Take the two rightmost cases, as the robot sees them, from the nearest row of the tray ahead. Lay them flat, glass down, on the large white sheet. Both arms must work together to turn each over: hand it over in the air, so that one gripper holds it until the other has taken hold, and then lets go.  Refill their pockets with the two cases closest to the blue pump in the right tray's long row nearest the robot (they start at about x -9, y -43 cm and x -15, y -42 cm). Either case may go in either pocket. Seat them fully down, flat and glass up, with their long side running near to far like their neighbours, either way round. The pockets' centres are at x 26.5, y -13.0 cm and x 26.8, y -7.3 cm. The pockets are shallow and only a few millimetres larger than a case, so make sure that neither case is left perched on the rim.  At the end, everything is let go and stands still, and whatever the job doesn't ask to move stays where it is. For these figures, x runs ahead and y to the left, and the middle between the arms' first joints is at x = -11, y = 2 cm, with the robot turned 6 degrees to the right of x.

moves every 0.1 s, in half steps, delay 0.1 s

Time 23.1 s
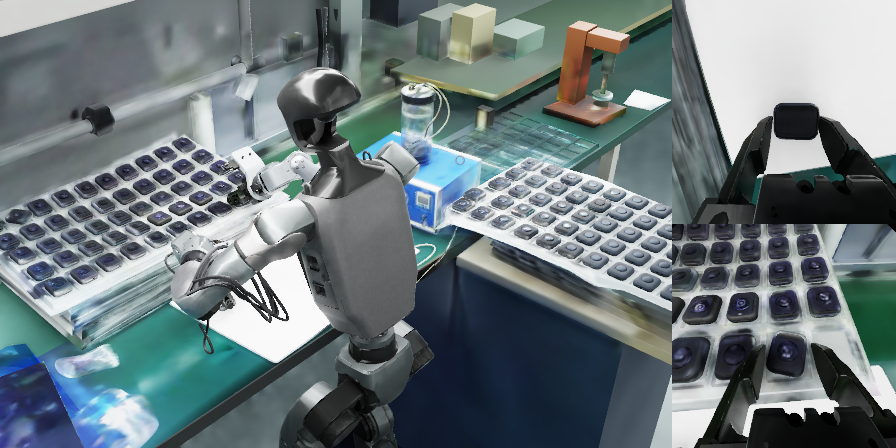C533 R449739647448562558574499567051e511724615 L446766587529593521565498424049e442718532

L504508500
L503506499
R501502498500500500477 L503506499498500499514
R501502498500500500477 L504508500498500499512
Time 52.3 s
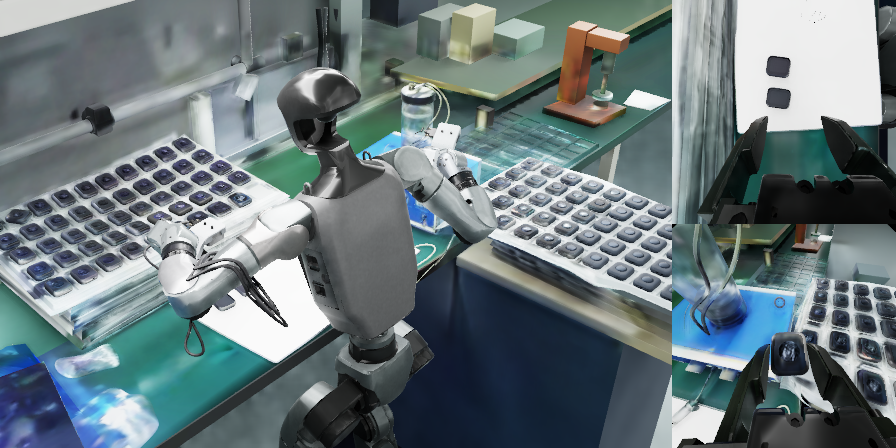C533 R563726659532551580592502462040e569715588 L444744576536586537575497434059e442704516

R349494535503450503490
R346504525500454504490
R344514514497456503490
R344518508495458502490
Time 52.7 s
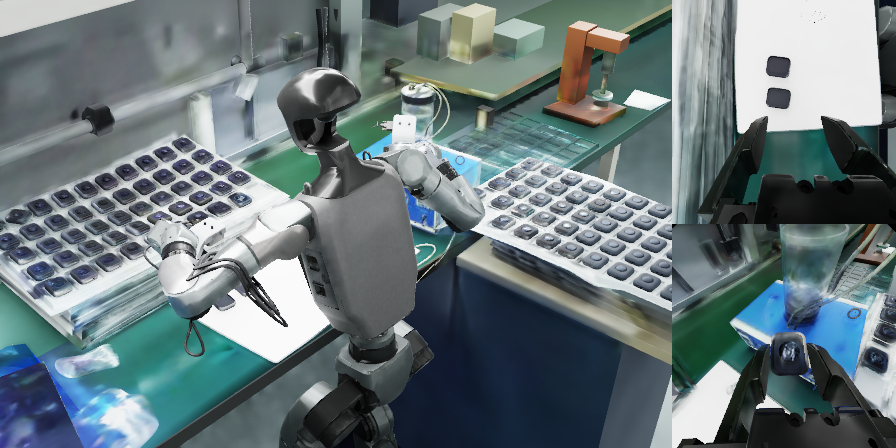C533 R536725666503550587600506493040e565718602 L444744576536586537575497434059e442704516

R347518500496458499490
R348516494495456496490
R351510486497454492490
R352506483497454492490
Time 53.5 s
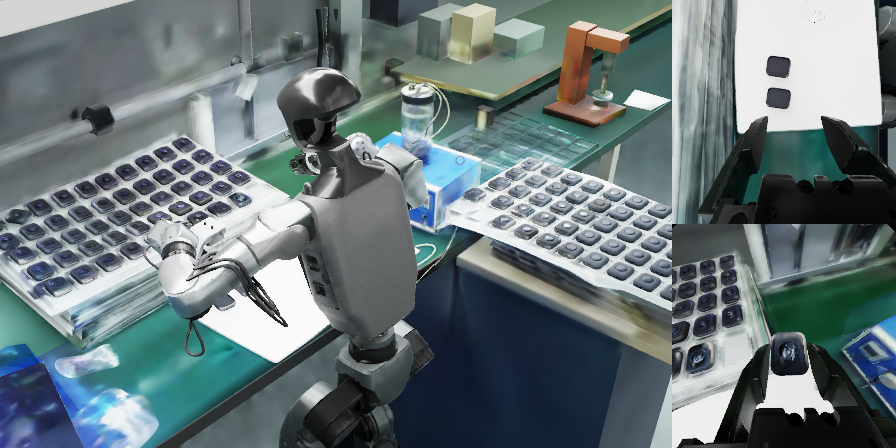C533 R479727661455555570586505551040e538719625 L444744576536586537575497434059e442704516

R387520475497464486490
R414530483499472487490
R457532496500488489490
R481522505500496494490
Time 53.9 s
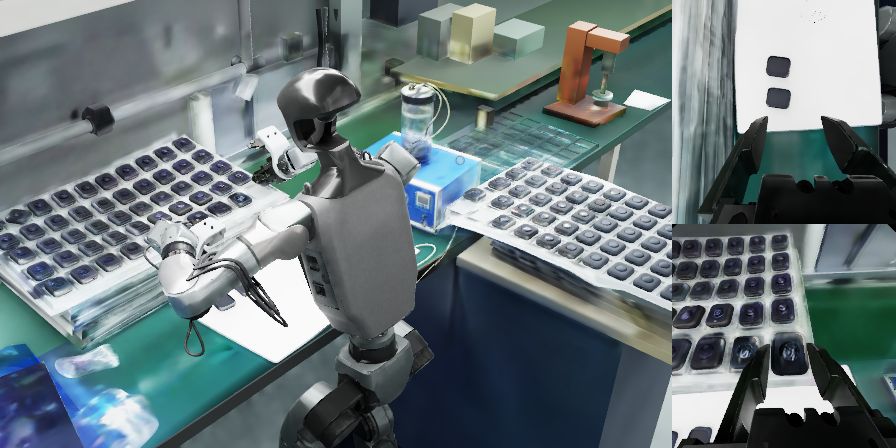C533 R460732655445562556572501570040e525716628 L444744576536586537575497434059e442704516

R494504509
R494490510
R494482510504504506490
R494480510504504506490
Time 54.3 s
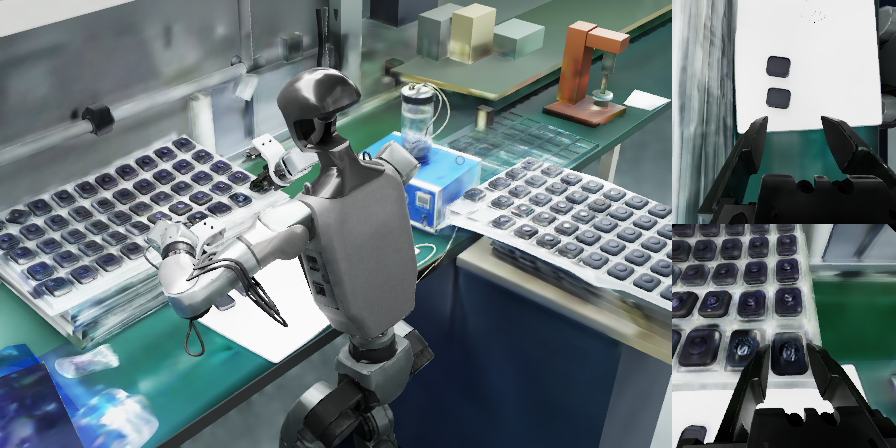C533 R460736655446565554571499571040e524717628 L444744576536586537575497434059e442704516

R494478510506502507490
R494476510506502507490
R494480509505502504490
R495486507
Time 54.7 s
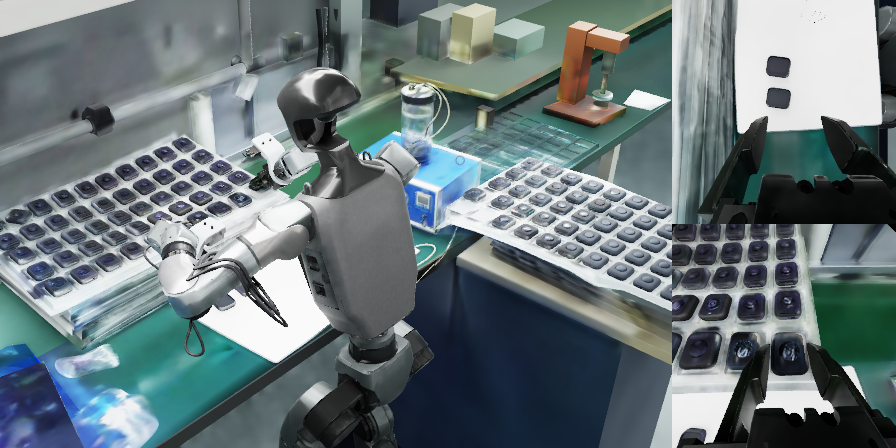C533 R459735655446563555571499571040e524716628 L444744576536586537575497434059e442704516

R499492504
hold
hold
hold
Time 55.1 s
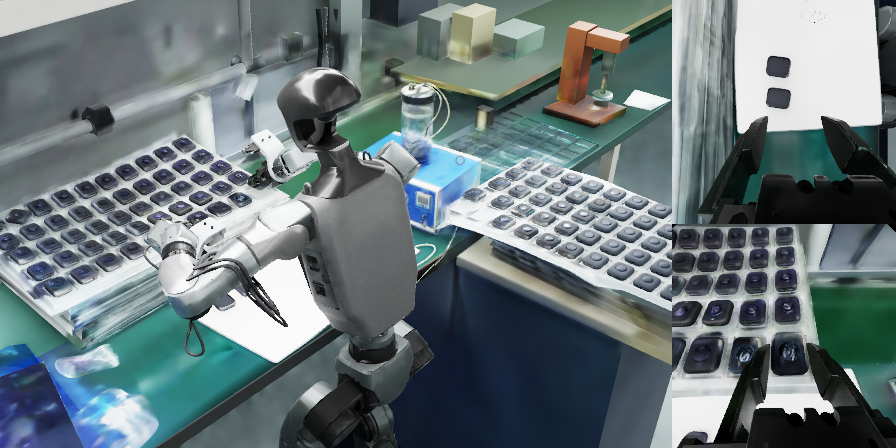C533 R459734656445562556571499570040e523716628 L444744576536586537575497434059e442704516

hold
R501510503500502500490
R500520506
R500526506500504500490
R497528501
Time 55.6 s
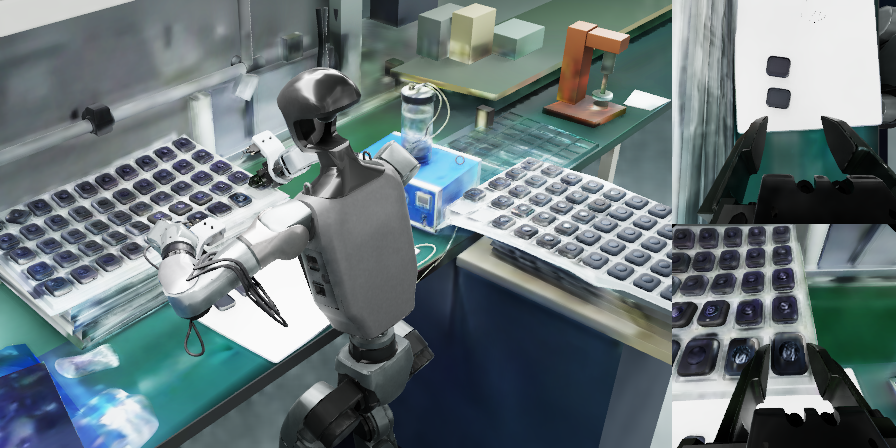C533 R459735657446562557572500569040e524716628 L444744576536586537575497434059e442704516

R498522499
R499518497
R499514497
R499512497
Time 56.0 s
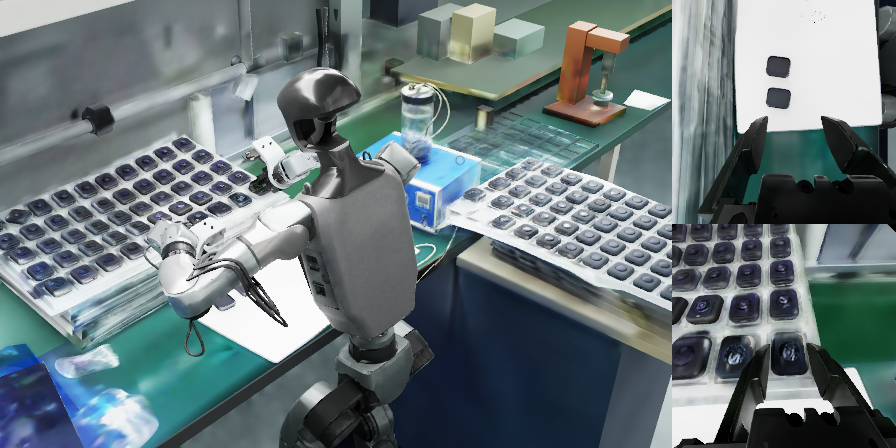C533 R459738657447562558573500568040e524718627 L444744576536586537575497434059e442704516

R499508497
R499506497
R500506496
R500506496
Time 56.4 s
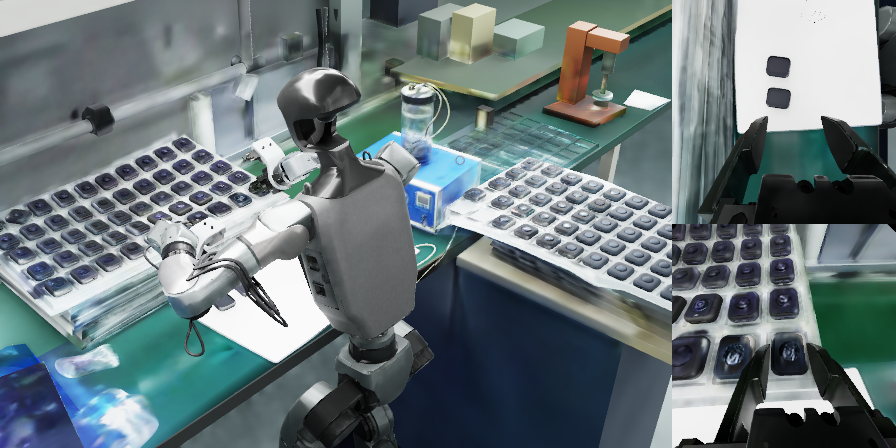C533 R459739657447562558573500568040e524718627 L444744576536586537575497434059e442704516

R499506497
R499506497
R501506496
R501504496
R501504496
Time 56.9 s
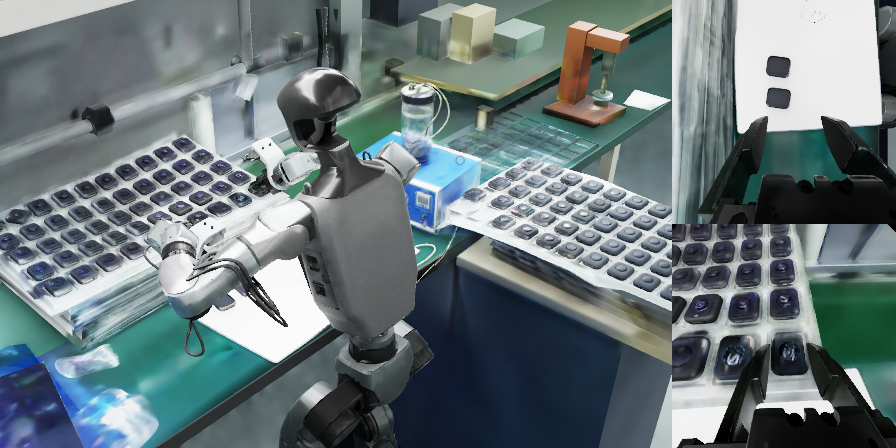C533 R459739657447562558573500568040e524718627 L444744576536586537575497434059e442704516

R501504498
R501504498
R501504498
R501504498
R501504498
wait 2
R501502498500500500514
R501502498500500500506
R500490500
R503482503
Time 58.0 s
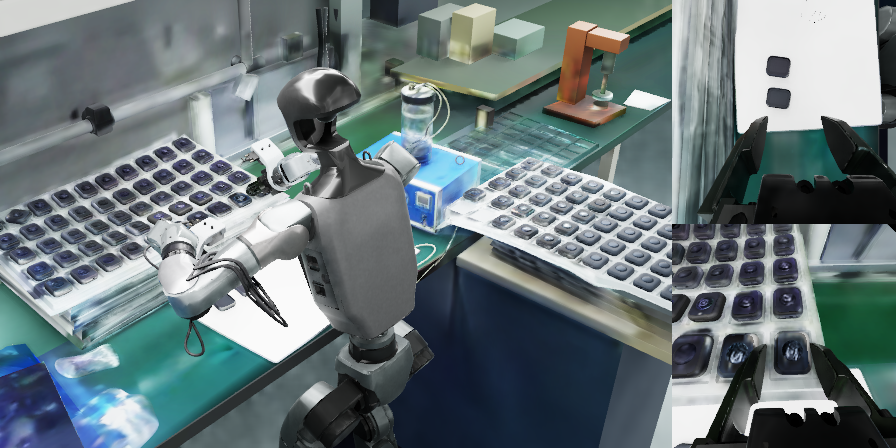C533 R458739657446562557572500569047e524718627 L444744576536586537575497434059e442704516

R501466503
R499450504
R513440516503502508500
R529440524505502509500
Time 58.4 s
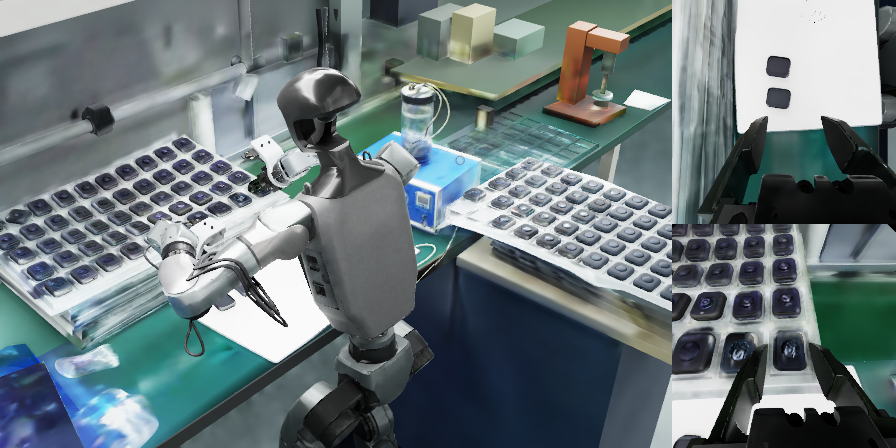C533 R459736656448564556572498569046e524717627 L444744576536586537575497434059e442704516

R559448541510502513500
R576456547512500518500
R580462549514500518500
R567460543513500520500
